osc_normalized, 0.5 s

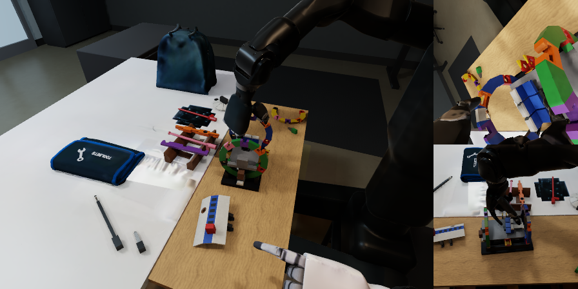R 417 22 137, -34 -58 -74, 45 59 -67, 76, tips 8 75 178, 8 170 188, -6 89 119, -24 94 123, -44 99 121. L 299 365 148, 79 -36 -49, 60 39 69, 79, tips -15 82 177, -13 180 178, 3 103 116, 23 104 115, 41 111 118. Camera 312 608 570, 28 -72 -63, -93 -36 0

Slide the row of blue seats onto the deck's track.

[-0.017, -0.018, -0.046, 0.000, 0.000, 0.000, -0.97, 0.000, 0.000, 0.000, 0.000, 0.000, 0.000, 0.000, 0.000, 0.000, 0.000, 0.000, 0.000, 0.000, 0.000, 0.000, 0.000, 0.000, 0.000, 0.000, 0.000, 0.000, -0.87, 0.000, 0.000, 0.000, 0.000, 0.000, 0.000, 0.000, 0.000, 0.000, 0.000, 0.000, 0.000, 0.000, 0.000, 0.000]
